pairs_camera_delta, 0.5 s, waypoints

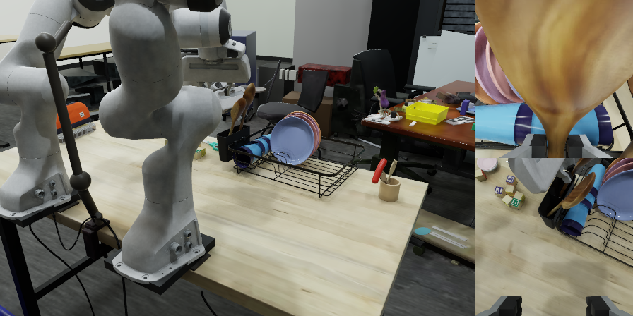R -61 -197 1149, 4 84 54, 99 5 -16, 49. L 16 -152 1410, 54 83 -10, -57 28 -77, 14. Camera 593, -1 -92 -39

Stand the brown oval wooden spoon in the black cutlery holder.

R: position x=+0 y=+0 z=+0 grip=+1 | L: position x=+0 y=+5 z=+3 rotation rx=+1.6 ry=+1.1 rz=+0.0 grip=-14
